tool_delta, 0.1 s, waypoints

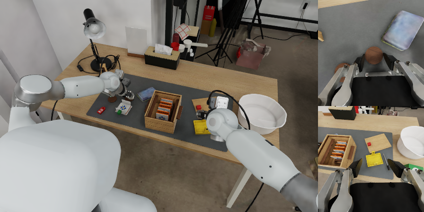R 231 774 620, 11 74 66, 99 1 -17, 75. L -179 955 897, 18 88 44, 93 0 -38, 53. Camera 968, 0 75 66, 100 0 0

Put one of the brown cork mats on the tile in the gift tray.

R500500500500500500499 L506504469500499500459
